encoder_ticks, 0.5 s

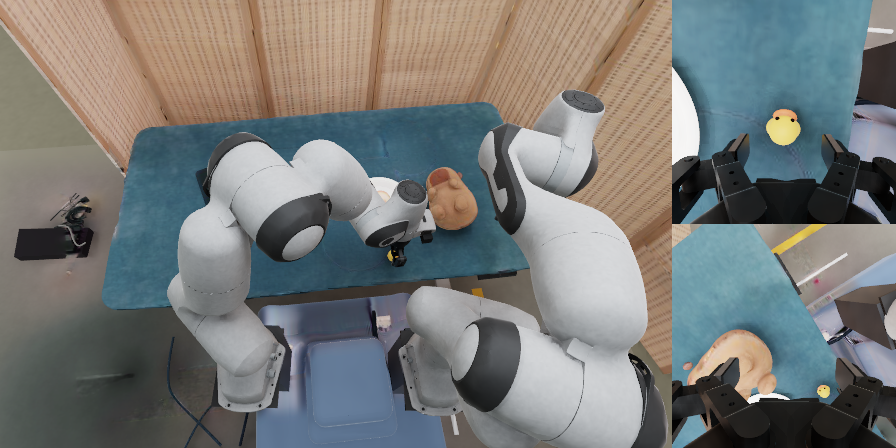R joints -15 -42 -9 -153 -6 111 51, 299 -387 307, 0 0 -100, -90 43 0, 85. L joints -43 16 -10 -139 7 156 -25, 286 -149 49, 1 -1 -100, -98 -17 -1, 65. Camera -193 20 1086, 48 0 -88, 2 -100 1
1876,1574,1951,308,1981,3315,2631,85,1554,2233,1932,462,2132,3819,1767,65

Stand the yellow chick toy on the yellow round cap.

1876,1574,1951,308,1981,3315,2631,85,1549,2276,1939,486,2138,3833,1763,65
